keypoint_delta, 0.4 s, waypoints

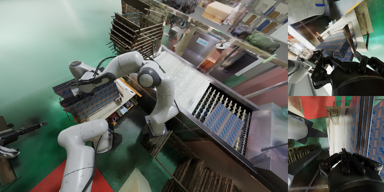R -409 728 361, -11 99 -11, -63 2 78, 3. L -623 667 87, 32 72 61, -88 47 -10, 87. Camera 1104, 11 88 46, 99 -12 0

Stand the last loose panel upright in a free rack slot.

R501502499529498465476501532 L500500500496502500504498501
